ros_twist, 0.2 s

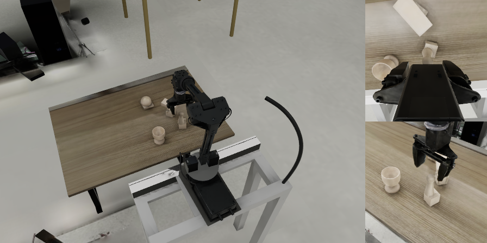R 231 -31 110, 2 0 -100, -14 -99 0, 51. Camera -469 300 969, 57 -28 -77, -44 -90 0

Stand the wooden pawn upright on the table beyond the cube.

twist: {linear: {x: 0.004, y: -0.004, z: -0.088}, angular: {x: 0.00, y: 0.00, z: 0.00}}
gripper: {position: 0.051}
